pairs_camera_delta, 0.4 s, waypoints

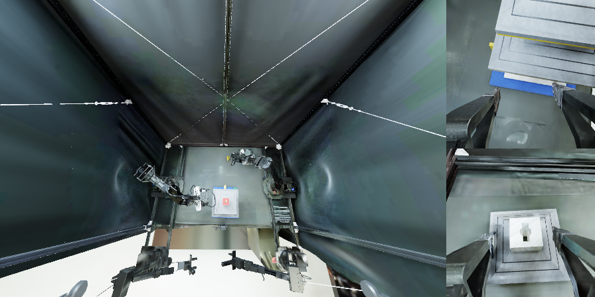R 273 96 1266, 84 13 52, 11 91 -41, 61. L -112 354 923, 65 20 74, 21 88 -42, 60. Camera 1234, 1 -43 -90

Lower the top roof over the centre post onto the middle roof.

R: position x=+4 y=+4 z=+7 rotation rx=-0.9 ry=+1.1 rz=-0.5 grip=+1 | L: rotation rx=+0.0 ry=+0.1 rz=+0.0 grip=+1
